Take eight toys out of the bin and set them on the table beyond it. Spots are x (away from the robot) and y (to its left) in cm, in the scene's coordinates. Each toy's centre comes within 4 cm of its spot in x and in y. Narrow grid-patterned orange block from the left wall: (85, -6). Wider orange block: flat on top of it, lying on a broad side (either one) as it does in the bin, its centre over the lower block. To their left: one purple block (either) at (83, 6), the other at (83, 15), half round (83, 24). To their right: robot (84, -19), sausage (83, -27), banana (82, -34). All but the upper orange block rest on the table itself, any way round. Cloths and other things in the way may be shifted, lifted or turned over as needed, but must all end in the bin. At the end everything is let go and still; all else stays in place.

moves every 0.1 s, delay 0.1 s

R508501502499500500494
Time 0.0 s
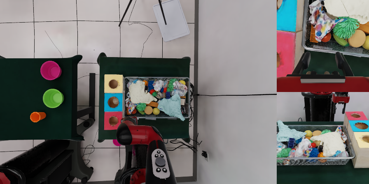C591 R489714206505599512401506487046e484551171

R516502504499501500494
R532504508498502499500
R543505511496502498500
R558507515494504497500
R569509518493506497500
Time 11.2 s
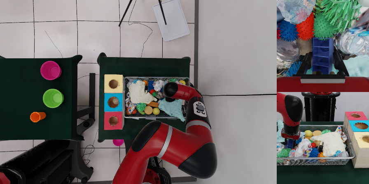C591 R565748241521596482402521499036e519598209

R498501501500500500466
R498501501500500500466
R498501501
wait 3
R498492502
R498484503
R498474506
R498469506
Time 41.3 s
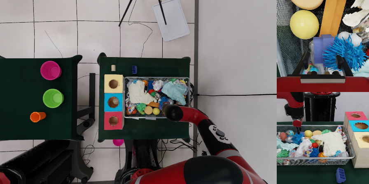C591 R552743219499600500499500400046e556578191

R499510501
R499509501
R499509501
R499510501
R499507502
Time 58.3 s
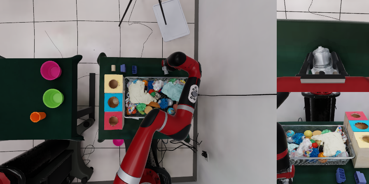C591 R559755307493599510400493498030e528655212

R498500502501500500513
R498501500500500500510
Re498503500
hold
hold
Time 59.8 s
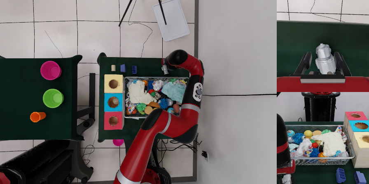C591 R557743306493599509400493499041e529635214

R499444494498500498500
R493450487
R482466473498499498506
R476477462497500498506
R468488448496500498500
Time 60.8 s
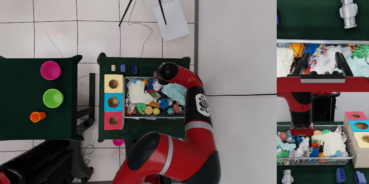C591 R535721270499600501400499499046e515584204

R484497474
R489498482
R495499492
R498499496
hold
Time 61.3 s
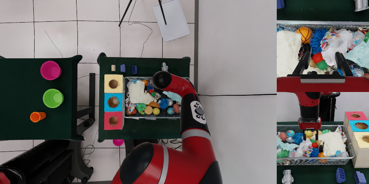C591 R532721264500600500400500499046e511579201

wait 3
R493503497
R486507493
R473513487
R465517482
R462518481
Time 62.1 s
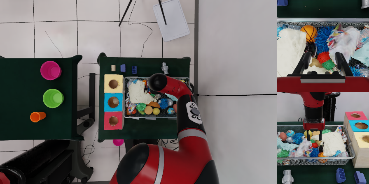C591 R522726260500600501400500500046e507579201

R464518482
R476520489
R487522493
R495519497
R498515499
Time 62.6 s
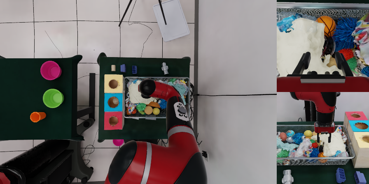C591 R515734255500600500400500500046e503582202

R498508501
R498504500
R499502499
R499502499
hold
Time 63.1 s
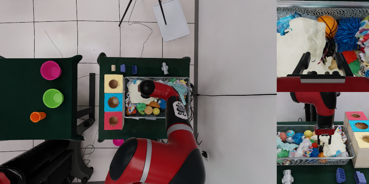C591 R514735256500600501400500500046e503583203

hold
R500502500
R500503500
R500503500
R500504499
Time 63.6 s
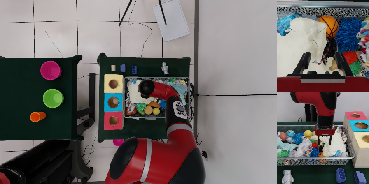C591 R514736256500600501400500499046e503584203

R501504499
R501504499
R501504499
R501504499
R501504498
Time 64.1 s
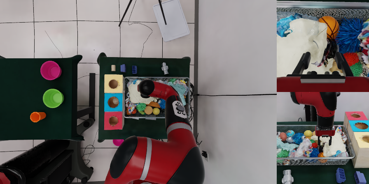C591 R514737256500600501400500499046e503585203

R502505498
R502505498
R500500500
R500500500
hold
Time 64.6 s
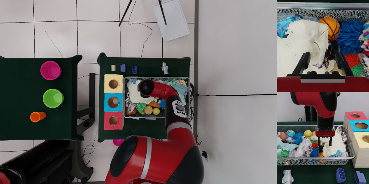C591 R513737257500600501400500499046e503585204

hold
R502500499500500500460
R502500499500500500460
R501501499500500500460
R501501498500500500463
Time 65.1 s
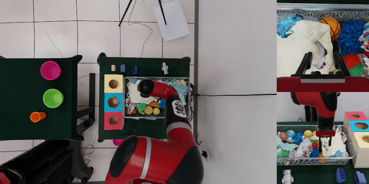C591 R513737257499600501400499500033e503585204

R502501498500500500467
R502502498500500500470
R502502498500500500472
R502502498500500500473
R502502498500500500473
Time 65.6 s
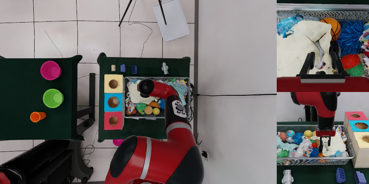C591 R513737257499600501400499500029e503584203

R502502498
R502502498
R502502498
R502502498
R502502498
R502502498
R502502498
R502502498
R502493498
R502484498
R502470498499500500474
R502461499499499500487
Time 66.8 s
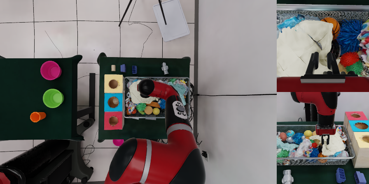C591 R513730256499600500400499499012e502580200

R503456502501500499490
R502456503501500499490
R500465502500500500491
R500474503501500500491
R500487501501500500491
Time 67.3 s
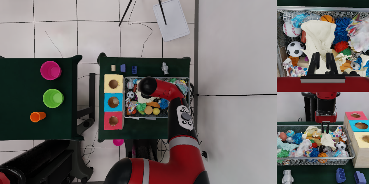C591 R514715256500600500400500499011e500571195

R500494500
R500498500
R500498501
R500498501
hold
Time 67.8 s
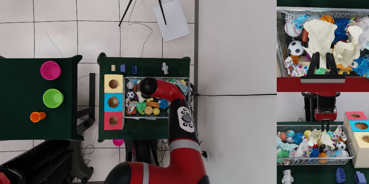C591 R514714256500600500400500499011e500570194

hold
hold
R508499498
R515500496
R530500492
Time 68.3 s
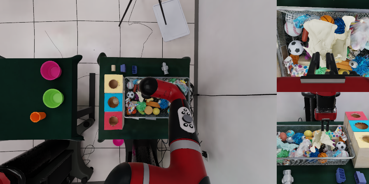C591 R516714255500600500400500498010e503569193

R541500489
R553501485
R559501484
R562501483
R563501483
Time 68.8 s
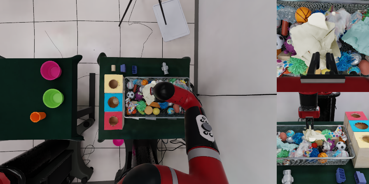C591 R539714249500600500400500497010e517567192

R563502482
R562502482
R558503484
R554504485
R542513489
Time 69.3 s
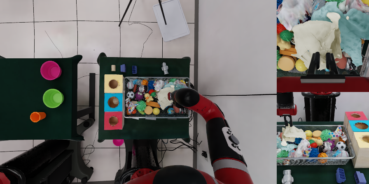C591 R566715241500600500400500497010e536568190

R533522493
R520530496
R514533498
R509528499
R506521499
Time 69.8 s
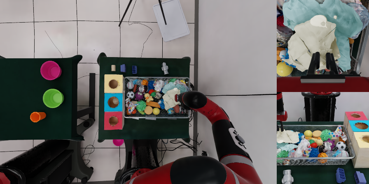C591 R577727239500600500400500499010e547575193

R504511500500500500537
R500506499500500500537
R499501500500500500529
R500499501500500500509
hold
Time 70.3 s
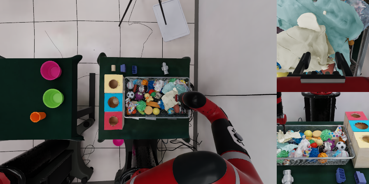C591 R577729238500600500400500499046e549577194

hold
hold
hold
R500491501
R500483501500501499500
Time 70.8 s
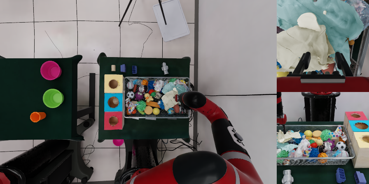C591 R577729238500600500400500499046e547576193

R494474503500502498500
R487469503500503498500
R471479507500504498500
R460491509500505497500
R441503512499506496460
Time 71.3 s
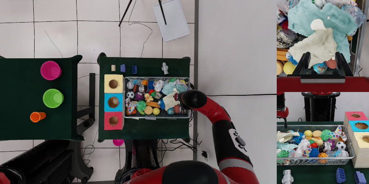C591 R569718241503600500400503508046e534570192

R430508514499508495460
R424511515499506494468
R425511515498505494488
R436509514499504496500
R446508512499502497500
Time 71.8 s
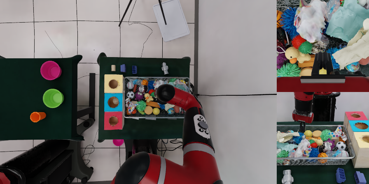C591 R535722248512599497404512524000e504574197

R465505506
R477504505
R490502502
R497501500
hold
